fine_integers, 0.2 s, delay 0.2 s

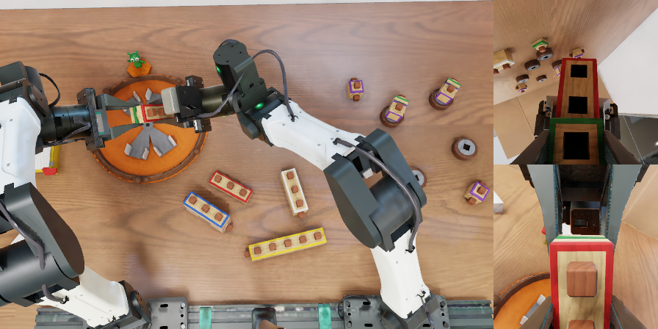R 367 198 187, -6 97 -23, 90 16 41, 31. L 355 236 200, 33 -81 -48, 91 14 38, 30. Camera 23 33 887, 32 0 -95, -1 -100 0
36733,19791,18714,-10376,-17446,-13227,3111,35508,23640,19986,15381,14400,-4419,3045

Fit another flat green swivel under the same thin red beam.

36732,19915,18476,-10395,-17444,-13191,0,35329,23363,19961,15356,14413,-4559,5018
